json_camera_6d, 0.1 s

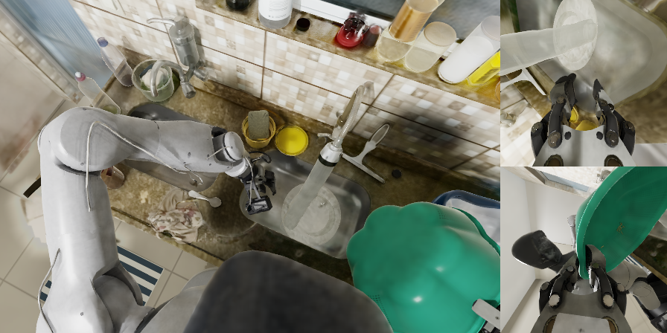R 334 205 401, -77 -59 24, 18 16 97, 6. L 60 68 859, 55 44 71, -84 30 46, 28. Camera 872, 0 -35 -94
{"right": {"position": [0.334, 0.205, 0.401], "rotation": [0.613, -0.790, 0.019, 0.178, 0.162, 0.971], "gripper": 0.006}, "left": {"position": [0.060, 0.068, 0.859], "rotation": [0.013, 0.845, -0.535, -0.837, 0.301, 0.456], "gripper": 0.028}}

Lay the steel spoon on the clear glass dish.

{"right": {"position": [0.334, 0.205, 0.401], "rotation": [0.613, -0.790, 0.018, 0.179, 0.161, 0.970], "gripper": 0.000}, "left": {"position": [0.040, 0.069, 0.848], "rotation": [0.163, 0.813, -0.558, -0.841, 0.410, 0.352], "gripper": 0.033}}
